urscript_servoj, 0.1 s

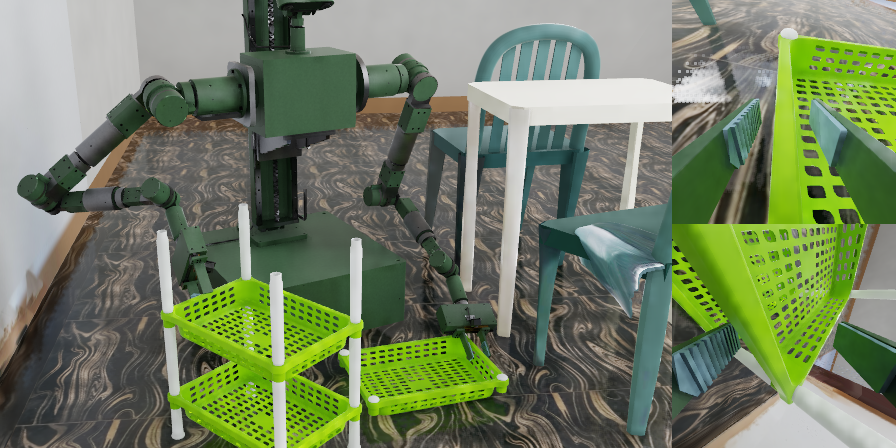R joints 78 -40 -105 -135 6 63 -42, 320 -406 331, 78 -1 -62, 62 2 78, 86. L joints -69 -96 93 -88 -39 14 44, 443 321 50, 82 -22 -52, -19 -97 11, 45. Camera 1907 -905 1111, -83 44 -34, 47 88 0
servoj([1.3656, -0.6939, -1.8399, -2.3641, 0.0988, 1.0924, -0.7378]) # right
rq_move(0) # right
servoj([-1.2012, -1.6701, 1.6244, -1.5413, -0.6780, 0.2383, 0.7595]) # left
rq_move(120) # left

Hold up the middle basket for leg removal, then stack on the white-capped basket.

rq_move(114) # left
